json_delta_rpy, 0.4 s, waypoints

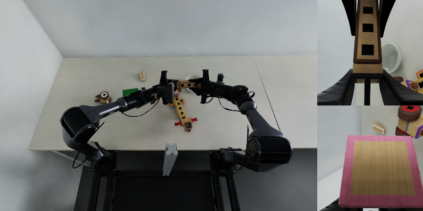R 321 -136 264, 56 70 -44, -58 -5 -81, 31. L 321 -56 258, 59 -73 -36, -57 -6 -82, 30. Camera -170 16 934, 48 1 -88, 2 -100 0

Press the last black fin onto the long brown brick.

{"right": {"position": {"x": 0.7, "y": -1.6, "z": 0.3}, "rotation": {"roll": 0.0, "pitch": -0.1, "yaw": -1.1}, "grip": 0.00}, "left": {"position": {"x": 0.8, "y": 1.1, "z": -2.0}, "rotation": {"roll": 0.8, "pitch": 0.1, "yaw": 0.0}, "grip": 0.51}}
